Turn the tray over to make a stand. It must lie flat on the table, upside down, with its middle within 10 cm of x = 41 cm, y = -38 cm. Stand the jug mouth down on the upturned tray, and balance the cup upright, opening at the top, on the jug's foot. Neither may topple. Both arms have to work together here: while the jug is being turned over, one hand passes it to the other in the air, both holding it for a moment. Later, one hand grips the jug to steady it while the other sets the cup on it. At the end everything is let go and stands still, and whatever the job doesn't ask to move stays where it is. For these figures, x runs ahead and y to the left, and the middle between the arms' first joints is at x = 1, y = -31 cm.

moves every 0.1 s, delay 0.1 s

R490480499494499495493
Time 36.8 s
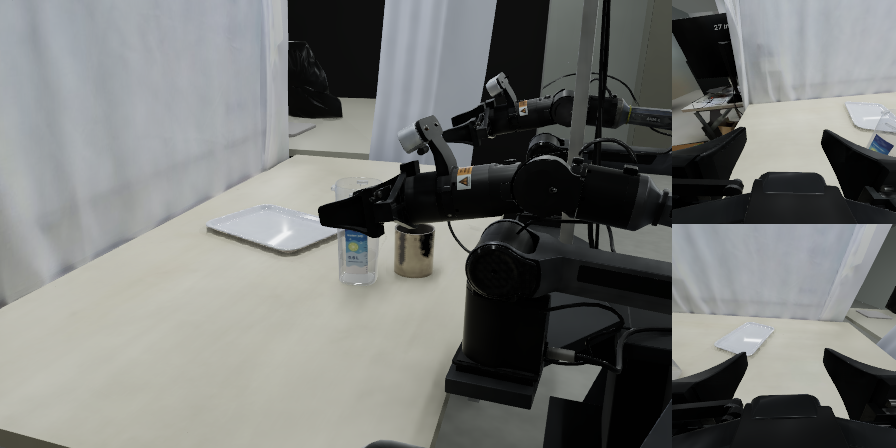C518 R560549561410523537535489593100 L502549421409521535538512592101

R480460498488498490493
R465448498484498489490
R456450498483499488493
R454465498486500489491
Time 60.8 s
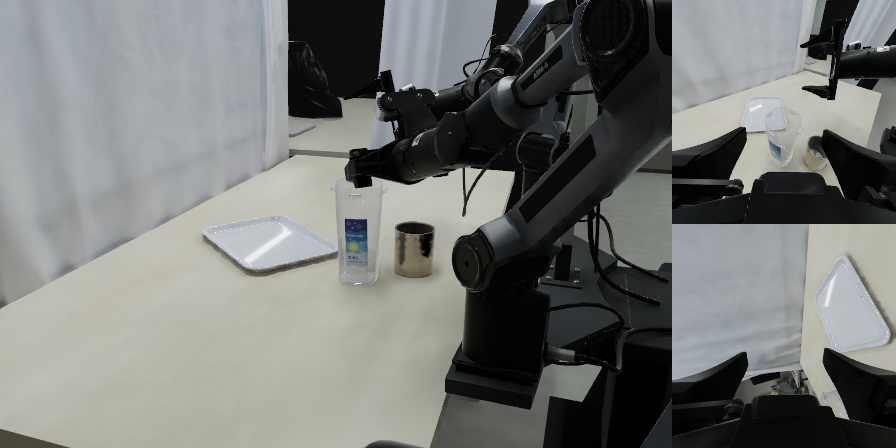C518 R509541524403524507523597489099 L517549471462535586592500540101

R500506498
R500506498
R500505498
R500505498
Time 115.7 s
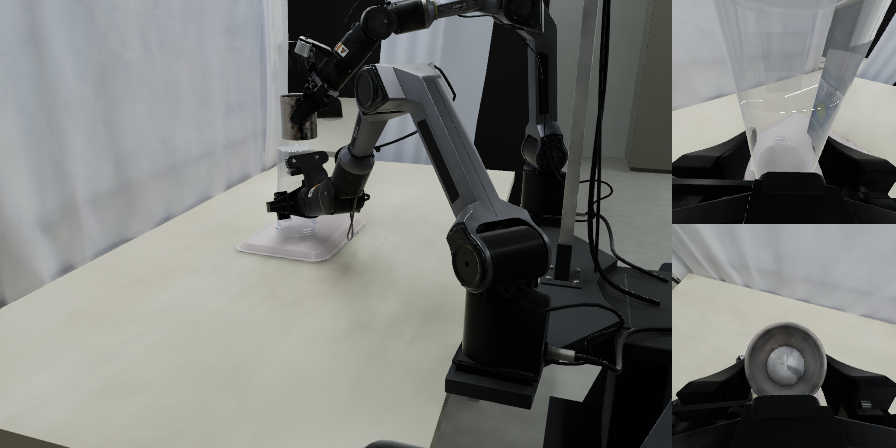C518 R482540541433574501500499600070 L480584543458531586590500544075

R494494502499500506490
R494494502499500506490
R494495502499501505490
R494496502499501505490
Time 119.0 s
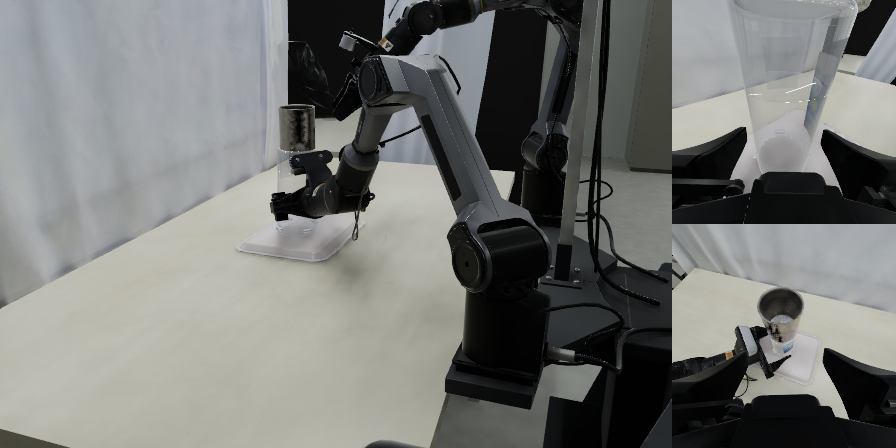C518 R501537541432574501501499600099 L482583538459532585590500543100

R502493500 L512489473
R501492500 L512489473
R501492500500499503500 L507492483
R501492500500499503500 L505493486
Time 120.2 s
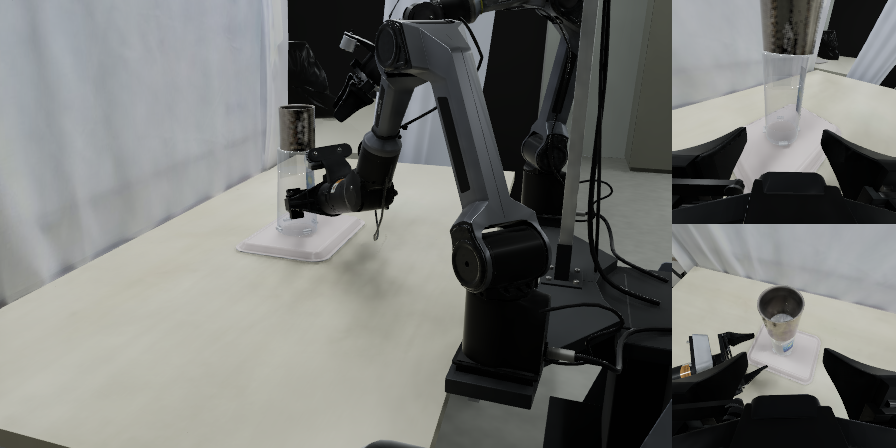C518 R502538541433574501500499600099 L490576522459531586590500543100

R500491500500500503500 L501498495
R501491499500500503500 L500498497
R501491500499500503500 L499499499
R500492500499500503500
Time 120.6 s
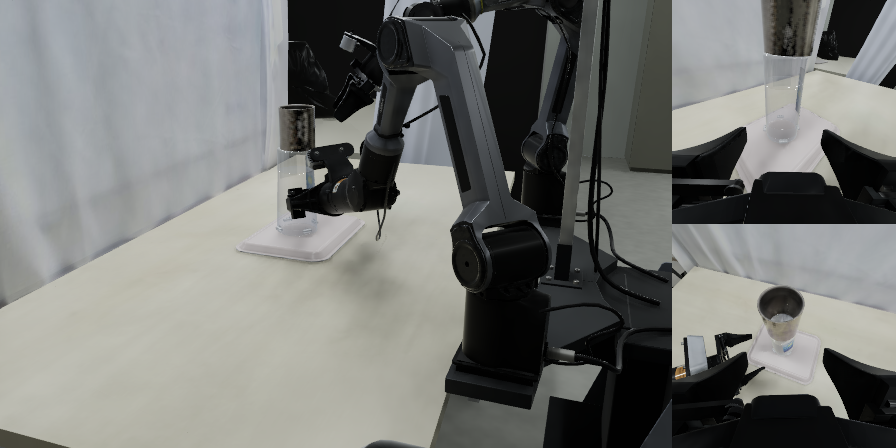C518 R502538541433574501500499600099 L491576521459531586590500543100

R500492500499500503500
R500491500500500503500
R500491500500500503500
R500491500499500503500
R500491500499500503500
R500491500499500503500 L499501499
R500491500500500503500 L499501499
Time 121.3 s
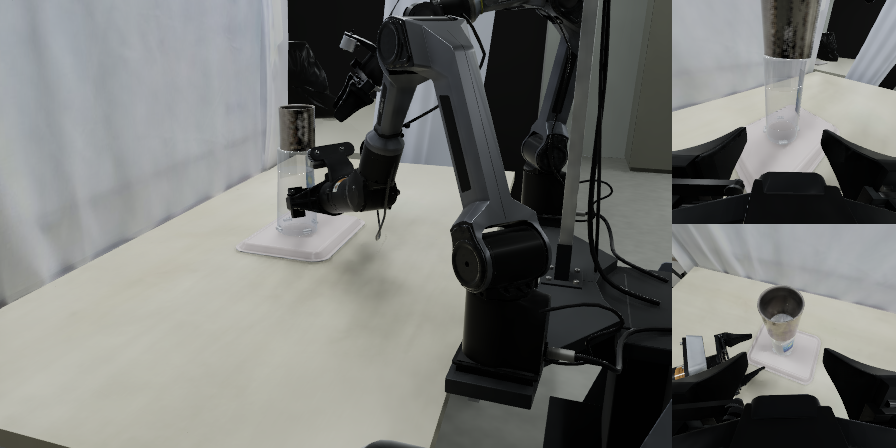C518 R502538541433574501500499600099 L491575521459530586590500543100

R500491499500500503500
R500491500499500503500
R501492500499500503500
R501492500499500503500
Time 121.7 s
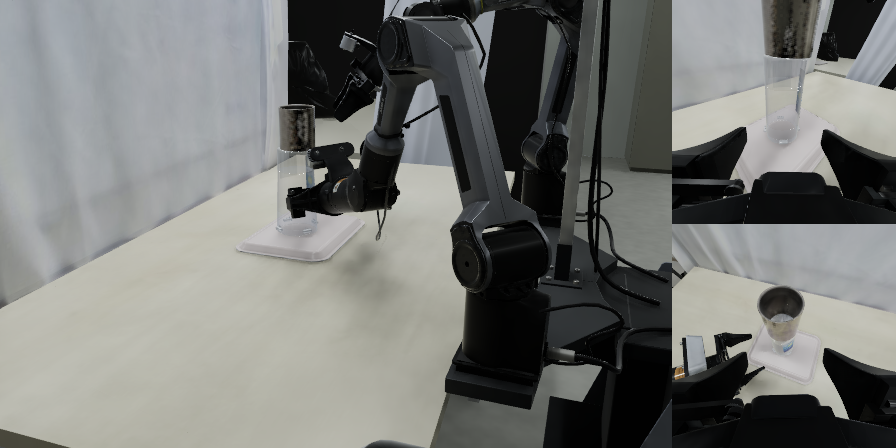C518 R502538541433574501500499600099 L491575521459530586590500543100

R500491500500500503500
R500491500500500503500
R500491500499500503500
R500491500499500503500
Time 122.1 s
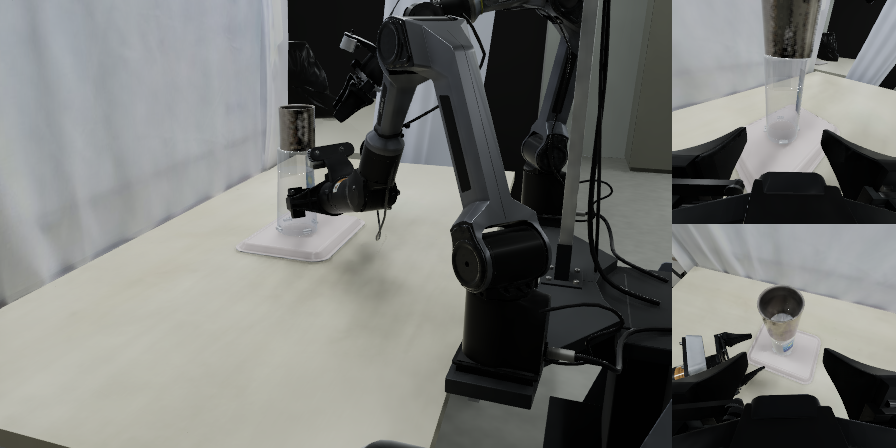C518 R502538541433574501500499600099 L491575521459530586590500543100

R500491500499500503500
R500491500500500503500
R500491499500500503500
R500491500499500503500
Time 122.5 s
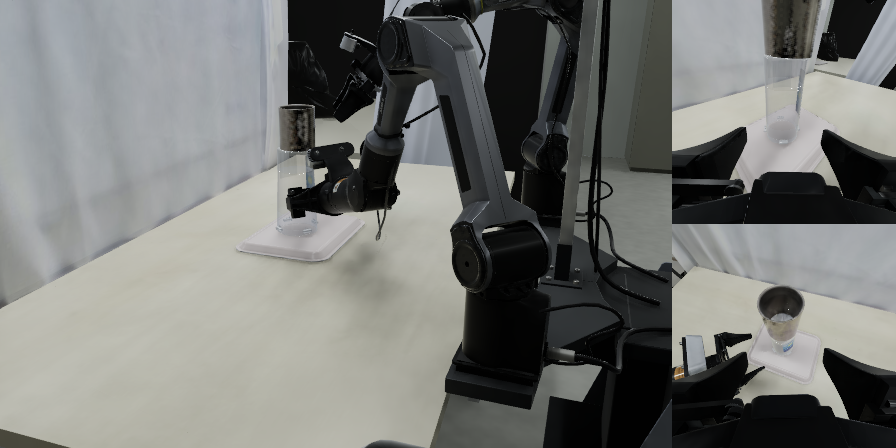C518 R502538541433574501500499600099 L491575521459530586590500543100

R500491500499500503500
R500491500499500503500
R500491500500500503500
R500491499500500503500
R500491500499500503500
R500491500499500503500
R500491500499500503500
R500491500500500503500
R500491500500500503500
R500491500499500503500
R500491500499500503500
R500491500499500503500
done
